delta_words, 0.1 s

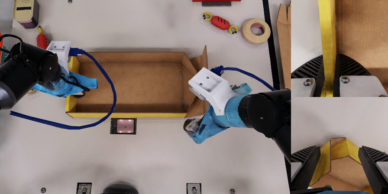R 133 604 129, -25 95 19, -72 -5 -69, 68. L -201 660 195, 1 100 7, 100 -1 0, 10. Camera 834, -1 96 27, 100 1 0

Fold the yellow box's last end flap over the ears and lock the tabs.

R left 22 up 7 away 12 tipaway 1 cw 2 tipright 1 close 2 L right 1 up 1 away 1 tipaway 0 close 10
